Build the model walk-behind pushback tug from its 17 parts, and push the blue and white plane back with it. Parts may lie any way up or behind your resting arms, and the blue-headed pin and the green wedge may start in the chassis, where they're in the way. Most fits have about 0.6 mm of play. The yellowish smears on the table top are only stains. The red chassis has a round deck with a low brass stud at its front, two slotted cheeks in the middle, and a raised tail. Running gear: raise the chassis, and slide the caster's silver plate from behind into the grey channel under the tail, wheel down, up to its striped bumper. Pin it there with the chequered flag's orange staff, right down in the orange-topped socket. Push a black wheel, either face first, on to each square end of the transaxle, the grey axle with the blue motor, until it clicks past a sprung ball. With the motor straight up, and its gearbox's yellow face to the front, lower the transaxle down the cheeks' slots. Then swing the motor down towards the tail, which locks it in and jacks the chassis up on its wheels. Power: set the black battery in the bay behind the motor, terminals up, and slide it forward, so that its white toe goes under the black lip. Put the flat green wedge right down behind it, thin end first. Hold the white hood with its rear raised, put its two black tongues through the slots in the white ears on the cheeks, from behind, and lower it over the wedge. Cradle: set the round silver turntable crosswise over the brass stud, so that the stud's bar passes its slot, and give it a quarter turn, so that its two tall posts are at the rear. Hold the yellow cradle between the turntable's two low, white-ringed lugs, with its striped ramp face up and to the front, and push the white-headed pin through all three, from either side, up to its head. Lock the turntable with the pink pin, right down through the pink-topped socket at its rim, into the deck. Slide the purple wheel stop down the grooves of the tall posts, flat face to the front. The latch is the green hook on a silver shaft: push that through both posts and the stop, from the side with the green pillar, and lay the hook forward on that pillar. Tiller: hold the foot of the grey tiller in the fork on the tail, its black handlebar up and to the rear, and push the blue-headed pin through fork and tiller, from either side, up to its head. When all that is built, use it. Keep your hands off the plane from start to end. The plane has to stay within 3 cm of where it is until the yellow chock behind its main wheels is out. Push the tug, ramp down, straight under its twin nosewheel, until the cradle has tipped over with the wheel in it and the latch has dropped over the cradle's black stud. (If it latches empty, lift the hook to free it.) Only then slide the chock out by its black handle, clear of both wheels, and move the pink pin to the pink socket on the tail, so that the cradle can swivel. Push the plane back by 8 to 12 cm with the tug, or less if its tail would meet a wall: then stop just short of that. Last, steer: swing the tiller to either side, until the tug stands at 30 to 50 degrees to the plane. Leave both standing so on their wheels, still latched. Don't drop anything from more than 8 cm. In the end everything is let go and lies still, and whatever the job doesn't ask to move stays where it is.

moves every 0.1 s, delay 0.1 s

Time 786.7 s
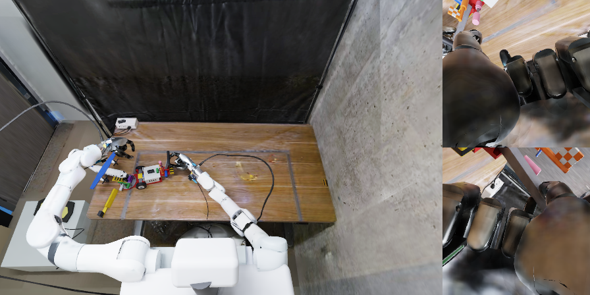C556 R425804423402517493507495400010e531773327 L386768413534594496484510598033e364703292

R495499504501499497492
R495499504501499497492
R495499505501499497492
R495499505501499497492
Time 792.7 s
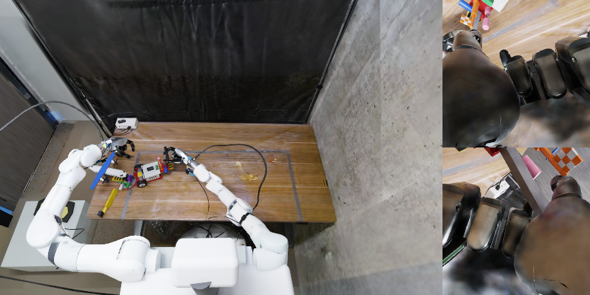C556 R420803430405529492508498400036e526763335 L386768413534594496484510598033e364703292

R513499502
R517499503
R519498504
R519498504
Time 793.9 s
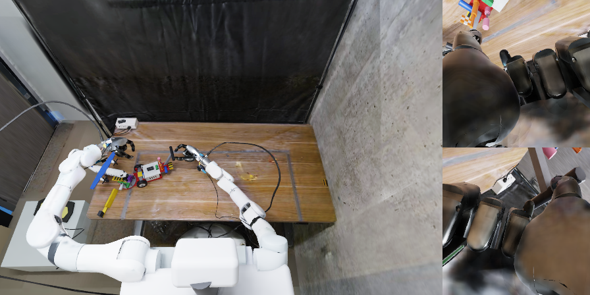C556 R438801434405529492508498400036e542771333 L386768413534594496484510598033e364703292

R531497505
R537495504
R531497503
R528494495
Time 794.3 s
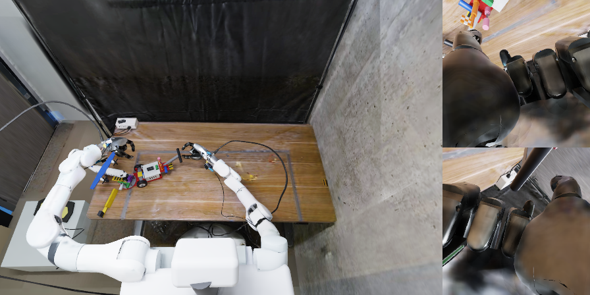C556 R449799436405529492508498400036e551773331 L386768413534594496484510598033e364703292

R527487487
R531483483
R521491488
R521492488
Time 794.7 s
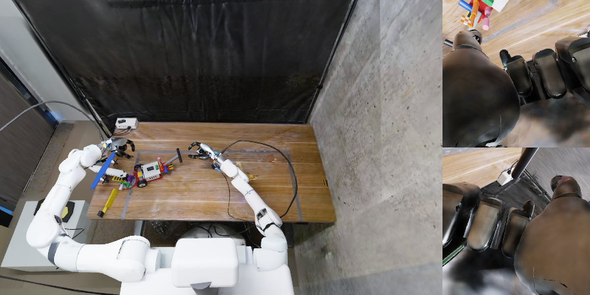C556 R459793433405529492508498400036e562776326 L386768413534594496484510598033e364703292

R525488485
R530485485
R522491488
R517494490
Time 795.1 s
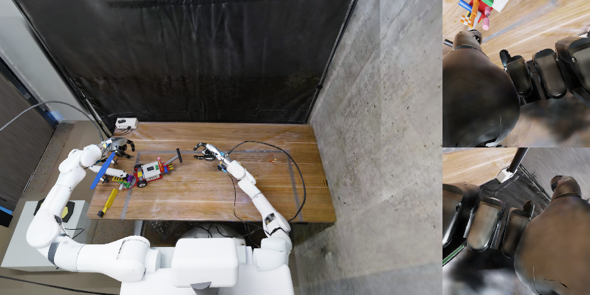C556 R468788428405529492508498400036e571777321 L386768413534594496484510598033e364703292

R515494490
R516493492
R513495493
R511496494
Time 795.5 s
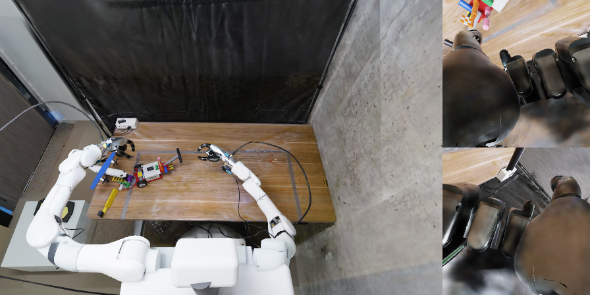C556 R474785425405529492508498400036e576777317 L386768413534594496484510598033e364703292

R508497495
R507497496
R507497496
R507497496
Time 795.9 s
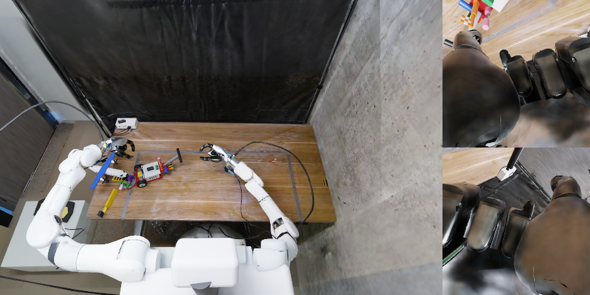C556 R477783424405529492508498400036e579777315 L386768413534594496484510598033e364703292

R507498496
R505499497
R502500498
hold
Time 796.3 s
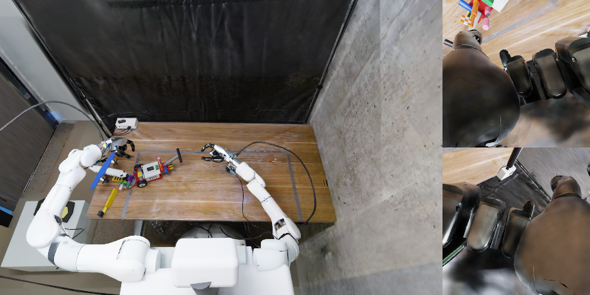C556 R479782423405529492508498400036e580777314 L386768413534594496484510598033e364703292

hold
hold
hold
hold
